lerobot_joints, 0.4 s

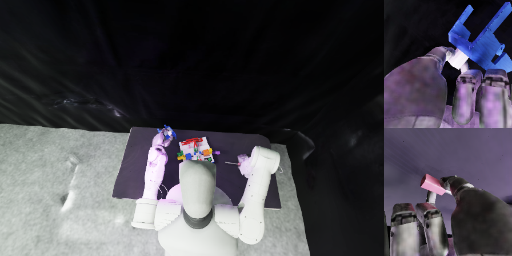R joints 123 -14 -97 102 -38 -40 -12, 431 -313 48, 0 -6 -100, -98 21 -1, 16, tips -37 -83 196, -34 -105 195, -18 -75 99, 1 -78 91, 19 -87 80. L joints 13 -15 90 115 -123 15 -36, 531 210 249, 67 -52 -53, 64 77 6, 18, tips -41 82 195, -40 109 195, -17 75 101, 3 76 93, 21 82 84. Camera -86 36 1324, 53 2 -85, 8 -100 2
{"right_j1.pos": 122.9, "right_j2.pos": -14.3, "right_j3.pos": -96.8, "right_j4.pos": 102.0, "right_j5.pos": -38.1, "right_j6.pos": -40.1, "right_j7.pos": -12.2, "right_grip.pos": 17, "right_thumb_x.pos": -36.5, "right_thumb_y.pos": -83.0, "right_thumb_z.pos": 195.8, "right_index_x.pos": -33.7, "right_index_y.pos": -105.1, "right_index_z.pos": 194.9, "right_middle_x.pos": -17.6, "right_middle_y.pos": -74.7, "right_middle_z.pos": 98.9, "right_ring_x.pos": 1.1, "right_ring_y.pos": -78.3, "right_ring_z.pos": 90.5, "right_little_x.pos": 19.3, "right_little_y.pos": -86.8, "right_little_z.pos": 80.1, "left_j1.pos": 13.5, "left_j2.pos": -14.6, "left_j3.pos": 90.1, "left_j4.pos": 115.0, "left_j5.pos": -123.0, "left_j6.pos": 15.4, "left_j7.pos": -36.2, "left_grip.pos": 19, "left_thumb_x.pos": -41.0, "left_thumb_y.pos": 82.3, "left_thumb_z.pos": 194.8, "left_index_x.pos": -40.2, "left_index_y.pos": 109.3, "left_index_z.pos": 195.5, "left_middle_x.pos": -16.6, "left_middle_y.pos": 74.8, "left_middle_z.pos": 100.8, "left_ring_x.pos": 2.8, "left_ring_y.pos": 75.5, "left_ring_z.pos": 92.7, "left_little_x.pos": 20.6, "left_little_y.pos": 82.5, "left_little_z.pos": 84.1}

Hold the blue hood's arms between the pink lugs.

{"right_j1.pos": 122.9, "right_j2.pos": -14.3, "right_j3.pos": -96.8, "right_j4.pos": 102.0, "right_j5.pos": -38.1, "right_j6.pos": -40.1, "right_j7.pos": -12.2, "right_grip.pos": 10, "right_thumb_x.pos": -36.6, "right_thumb_y.pos": -82.6, "right_thumb_z.pos": 196.0, "right_index_x.pos": -33.7, "right_index_y.pos": -105.2, "right_index_z.pos": 195.0, "right_middle_x.pos": -17.6, "right_middle_y.pos": -74.7, "right_middle_z.pos": 98.9, "right_ring_x.pos": 1.1, "right_ring_y.pos": -78.3, "right_ring_z.pos": 90.5, "right_little_x.pos": 19.3, "right_little_y.pos": -86.8, "right_little_z.pos": 80.1, "left_j1.pos": 13.8, "left_j2.pos": -8.9, "left_j3.pos": 90.8, "left_j4.pos": 116.5, "left_j5.pos": -126.3, "left_j6.pos": 20.4, "left_j7.pos": -34.5, "left_grip.pos": 11, "left_thumb_x.pos": -41.2, "left_thumb_y.pos": 81.9, "left_thumb_z.pos": 195.0, "left_index_x.pos": -40.4, "left_index_y.pos": 109.7, "left_index_z.pos": 195.7, "left_middle_x.pos": -16.6, "left_middle_y.pos": 74.8, "left_middle_z.pos": 100.8, "left_ring_x.pos": 2.8, "left_ring_y.pos": 75.5, "left_ring_z.pos": 92.7, "left_little_x.pos": 20.6, "left_little_y.pos": 82.5, "left_little_z.pos": 84.1}
